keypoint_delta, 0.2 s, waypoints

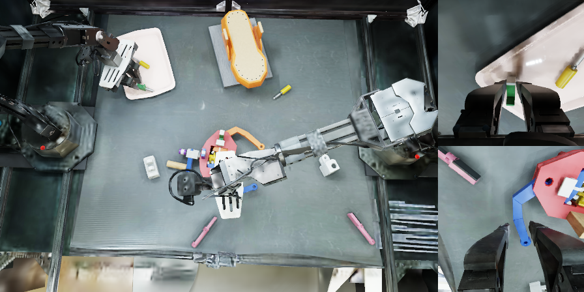R 36 858 131, 1 100 -1, -6 1 100, 22. L -233 918 454, 24 97 -9, 33 1 95, 11. Camera 937, 1 96 28, 100 -1 0

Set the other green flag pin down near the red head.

R500500500499500505500500496 L500499500496500489504501511
